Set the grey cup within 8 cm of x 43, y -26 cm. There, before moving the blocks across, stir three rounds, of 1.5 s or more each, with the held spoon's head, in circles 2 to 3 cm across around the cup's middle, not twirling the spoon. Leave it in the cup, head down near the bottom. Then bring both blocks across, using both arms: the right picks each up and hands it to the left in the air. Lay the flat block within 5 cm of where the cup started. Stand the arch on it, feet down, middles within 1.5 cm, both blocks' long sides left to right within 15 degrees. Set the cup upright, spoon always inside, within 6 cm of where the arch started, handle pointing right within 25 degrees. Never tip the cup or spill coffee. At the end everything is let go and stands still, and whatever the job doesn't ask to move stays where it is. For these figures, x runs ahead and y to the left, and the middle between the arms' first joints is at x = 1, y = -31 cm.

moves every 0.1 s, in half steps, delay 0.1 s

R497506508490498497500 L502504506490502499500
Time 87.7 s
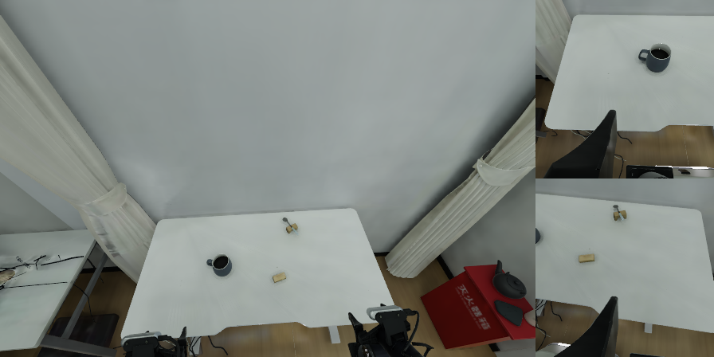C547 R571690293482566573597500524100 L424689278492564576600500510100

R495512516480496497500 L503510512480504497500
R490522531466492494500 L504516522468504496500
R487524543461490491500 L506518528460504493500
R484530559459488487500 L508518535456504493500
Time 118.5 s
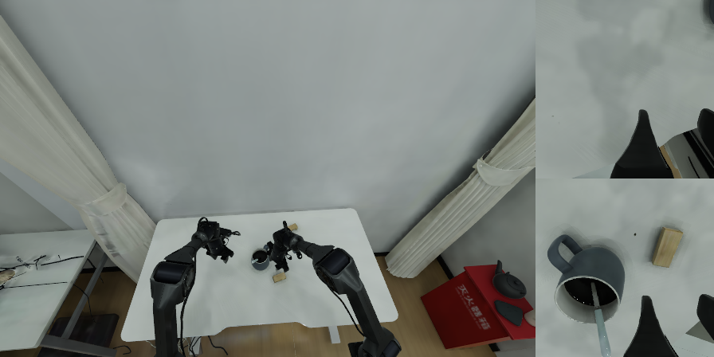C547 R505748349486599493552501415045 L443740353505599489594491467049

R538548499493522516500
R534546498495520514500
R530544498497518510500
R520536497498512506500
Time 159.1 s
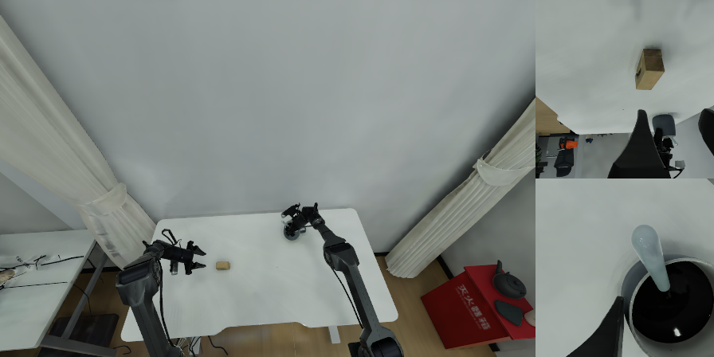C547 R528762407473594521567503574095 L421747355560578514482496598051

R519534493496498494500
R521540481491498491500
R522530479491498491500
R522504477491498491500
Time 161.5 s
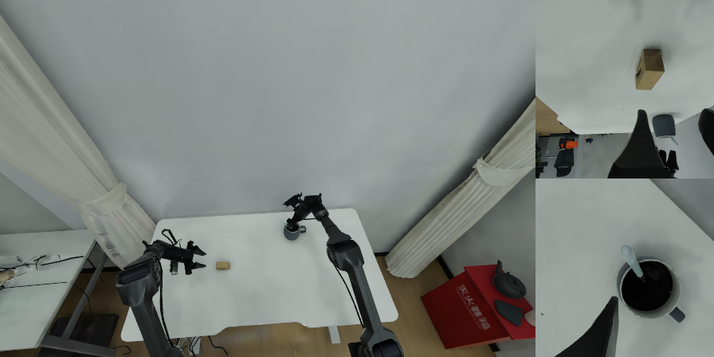C547 R530743408475595521566501575099 L421747355560578514482496598051

hold
hold
hold
hold
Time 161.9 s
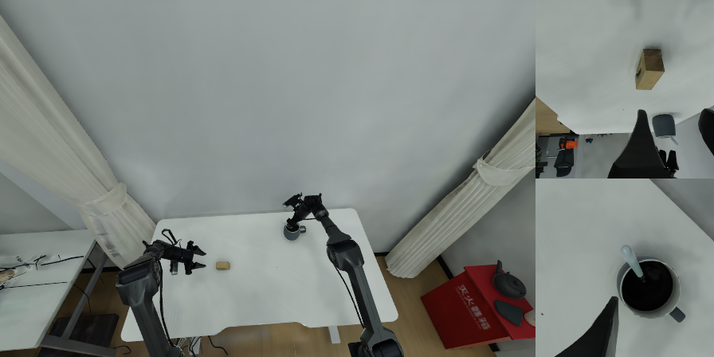C547 R530743408475595521566501575099 L421747355560578514482496598051

hold
hold
hold
hold
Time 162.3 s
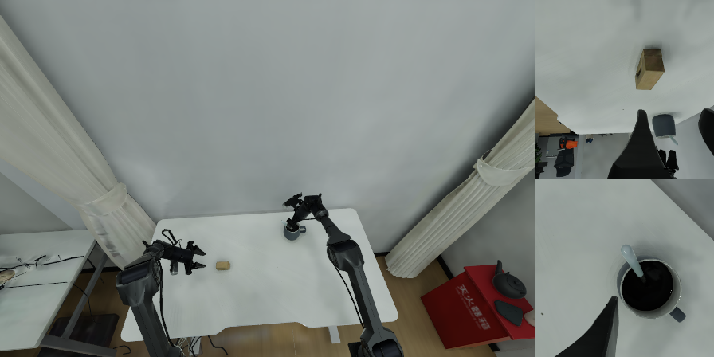C547 R530743407475595521566501575099 L421747355560578514482496598051

done
